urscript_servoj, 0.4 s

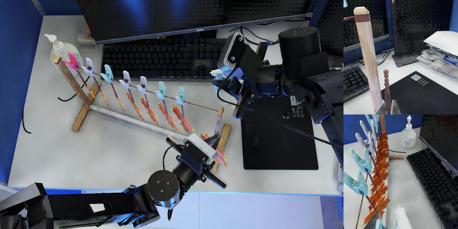R joints 20 89 98 -50 -42 -33, 351 -58 343, 28 82 -50, 94 -33 -2, 16. L joints -65 91 37 53 -27 4, 265 -60 217, 79 -61 -6, -62 -79 -3, 2. Camera 7 -19 987, 38 8 -92, 5 -100 -6
servoj([0.3548, 1.5565, 1.7137, -0.8716, -0.7365, -0.5684]) # right
rq_move(210) # right
servoj([-1.1292, 1.5815, 0.6510, 0.9213, -0.4656, 0.0716]) # left
rq_move(248) # left

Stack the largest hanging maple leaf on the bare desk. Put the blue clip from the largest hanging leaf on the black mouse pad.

servoj([0.3041, 1.5926, 1.7195, -1.0050, -0.7121, -0.7149]) # right
rq_move(255) # right
servoj([-1.2372, 1.4980, 0.5853, 0.9125, -0.6115, 0.0494]) # left
rq_move(255) # left
